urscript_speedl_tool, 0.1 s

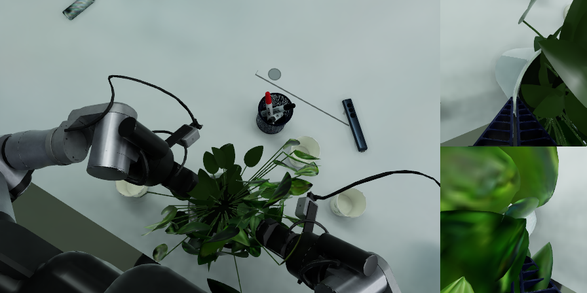R 72 871 22, -50 77 41, 66 64 -39, 8. L -59 860 101, 45 88 -16, 75 -47 -46, 7. Camera 1032, 0 97 23, 100 0 0

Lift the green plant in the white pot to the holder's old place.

speedl(in_tool([0.081, -0.085, 0.080, 0.00, 0.00, 0.00]), a=5) # right
rq_move(255) # right
speedl(in_tool([0.092, -0.095, -0.043, 0.00, 0.00, 0.00]), a=5) # left
rq_move(255) # left
